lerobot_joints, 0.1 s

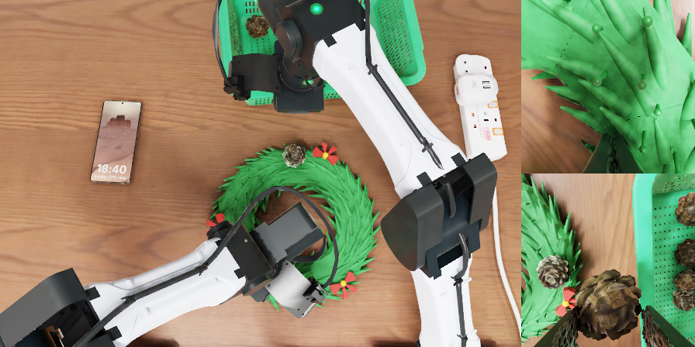R joints 30 127 128 -82 -1 -63, 404 -25 163, 12 7 -99, 99 3 12, 37. L joints -58 90 47 -31 0 75, 166 -5 44, 13 -22 -97, -73 64 -25, 0. Camera 34 30 899, 32 -1 -95, 0 -100 1
{"right_j1.pos": 29.7, "right_j2.pos": 126.9, "right_j3.pos": 128.1, "right_j4.pos": -82.3, "right_j5.pos": -0.7, "right_j6.pos": -62.9, "right_grip.pos": 40, "left_j1.pos": -58.0, "left_j2.pos": 90.1, "left_j3.pos": 46.8, "left_j4.pos": -30.7, "left_j5.pos": 0.5, "left_j6.pos": 75.2, "left_grip.pos": 0}

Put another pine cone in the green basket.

{"right_j1.pos": 20.9, "right_j2.pos": 133.3, "right_j3.pos": 137.4, "right_j4.pos": -78.9, "right_j5.pos": -0.6, "right_j6.pos": -65.1, "right_grip.pos": 0, "left_j1.pos": -57.6, "left_j2.pos": 92.8, "left_j3.pos": 45.0, "left_j4.pos": -31.5, "left_j5.pos": 0.1, "left_j6.pos": 75.1, "left_grip.pos": 0}
